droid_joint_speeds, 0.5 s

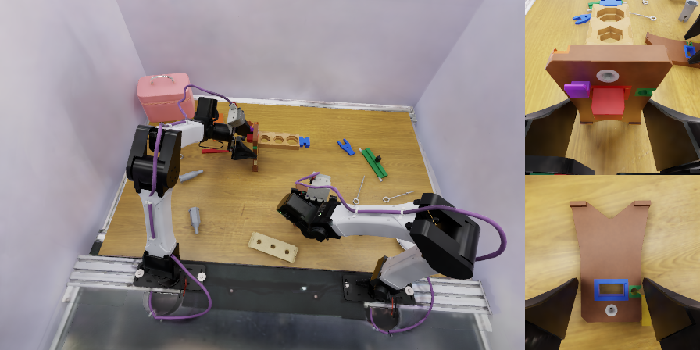R joints 62 87 40 -21 48 60, 224 -104 38, 77 -12 -63, -15 -99 0, 86. L joints -8 119 79 -7 77 46, 422 86 114, 1 -98 -18, -100 -1 0, 82. Camera -171 36 843, 54 2 -84, 6 -100 2

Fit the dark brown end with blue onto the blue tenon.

[-0.08, 0.06, -0.04, 0.19, -0.03, -0.11, 0.01, 0.00, 0.00, 0.00, 0.00, 0.00, 0.00, 0.53]
